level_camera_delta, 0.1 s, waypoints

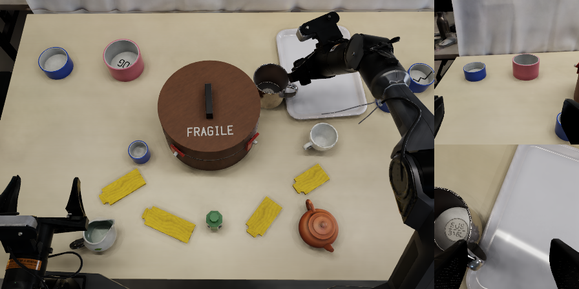R 199 730 484, -20 86 46, 90 -2 43, 69. L -314 654 187, -2 17 99, 100 10 1, 100. Camera 849, -1 93 37, 100 1 0

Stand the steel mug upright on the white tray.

R487486504501482498531
